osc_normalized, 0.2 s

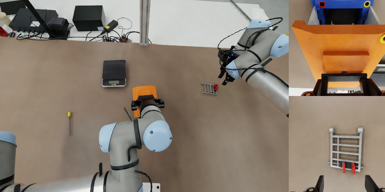R 661 -507 81, -37 7 -93, 92 -9 -38, 68. L 487 -45 152, 64 9 -76, -13 99 0, 72. Camera 255 -28 725, 40 -1 -92, 4 -100 3

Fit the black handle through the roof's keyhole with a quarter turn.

[0.000, 0.000, 0.000, 0.000, 0.000, 0.000, -0.54, 0.006, -0.005, 0.006, 0.000, 0.000, 0.000, 0.27]
